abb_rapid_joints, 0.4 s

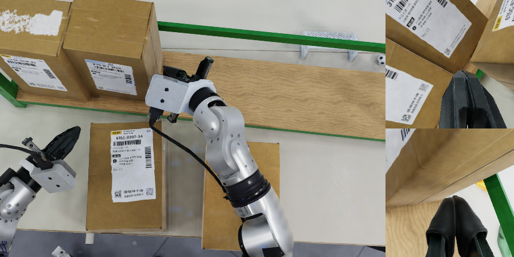R joints -73 -13 25 26 -17 23 41, 439 53 149, 62 66 -42, 72 -26 65, 0. L joints 2 53 13 -12 0 -12 -25, 313 203 114, 87 -46 -16, -40 -49 -77, 0. Camera 136 -35 827, 29 4 -96, 14 -99 0
T_ROB_R: MoveAbsJ [-72.8,-12.7,24.9,25.8,-17.5,23.0,40.7], vmax, fine, tool0;
T_ROB_R: g_MoveTo 0.0;
T_ROB_L: MoveAbsJ [2.0,53.3,12.8,-11.8,0.3,-12.0,-25.1], vmax, fine, tool0;
T_ROB_L: g_MoveTo 0.0;

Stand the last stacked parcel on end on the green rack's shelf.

T_ROB_R: MoveAbsJ [-72.9,-12.4,25.0,26.0,-17.6,22.9,40.6], vmax, fine, tool0;
T_ROB_L: MoveAbsJ [3.2,53.6,13.0,-12.0,-0.4,-11.9,-25.4], vmax, fine, tool0;
